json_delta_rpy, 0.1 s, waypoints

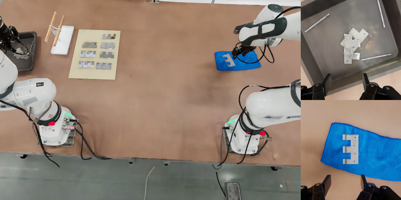R 410 -526 123, -1 -1 -100, 36 -93 0, 62. L 412 834 120, -1 1 -100, 98 -18 -1, 63. Camera -285 1 1067, 37 0 -93, 4 -100 2

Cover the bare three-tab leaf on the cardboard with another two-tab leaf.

{"right": {"position": {"x": 0.0, "y": 0.7, "z": 1.1}, "rotation": {"roll": 0.1, "pitch": 0.0, "yaw": -0.2}}, "left": {"position": {"x": 3.9, "y": 2.2, "z": -1.8}, "rotation": {"roll": -0.7, "pitch": 0.0, "yaw": 0.1}}}
